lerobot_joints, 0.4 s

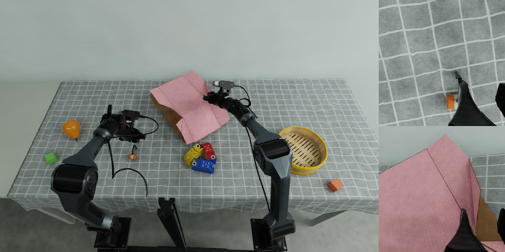R joints 16 123 -94 48 9 -30, 573 -93 147, 79 35 -50, 20 -92 -34, 31. L joints -6 91 -65 -3 52 6, 350 257 101, 23 -5 -97, -18 -98 1, 31. Camera -154 -21 939, 57 3 -82, 2 -100 -2
{"right_j1.pos": 15.8, "right_j2.pos": 122.7, "right_j3.pos": -93.5, "right_j4.pos": 48.5, "right_j5.pos": 9.2, "right_j6.pos": -30.0, "right_grip.pos": 31, "left_j1.pos": -5.5, "left_j2.pos": 91.4, "left_j3.pos": -64.8, "left_j4.pos": -3.3, "left_j5.pos": 52.0, "left_j6.pos": 5.8, "left_grip.pos": 31}

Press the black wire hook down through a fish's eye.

{"right_j1.pos": 15.7, "right_j2.pos": 122.6, "right_j3.pos": -93.6, "right_j4.pos": 45.0, "right_j5.pos": 8.4, "right_j6.pos": -27.1, "right_grip.pos": 31, "left_j1.pos": -4.1, "left_j2.pos": 92.1, "left_j3.pos": -64.2, "left_j4.pos": -2.3, "left_j5.pos": 54.0, "left_j6.pos": 5.3, "left_grip.pos": 32}
